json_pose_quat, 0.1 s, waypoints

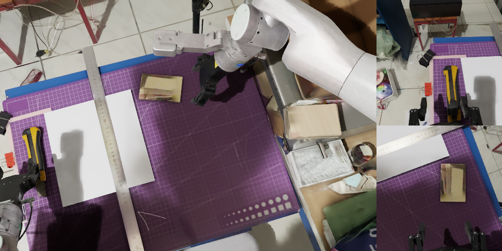R 513 -107 114, 10 38 -92, 96 -27 -1, 69. L 424 308 89, 77 3 -64, 4 -100 -1, 58. Camera 164 -1 961, 29 -7 -95, -24 -97 0
{"right": {"position": [0.513, -0.107, 0.114], "rotation": [0.125, -0.781, -0.591, -0.158], "gripper": 0.069}, "left": {"position": [0.424, 0.308, 0.089], "rotation": [0.011, -0.906, -0.017, -0.423], "gripper": 0.058}}

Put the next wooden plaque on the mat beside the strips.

{"right": {"position": [0.472, -0.142, 0.141], "rotation": [0.118, -0.797, -0.567, -0.169], "gripper": 0.070}, "left": {"position": [0.425, 0.308, 0.089], "rotation": [0.011, -0.906, -0.017, -0.422], "gripper": 0.059}}
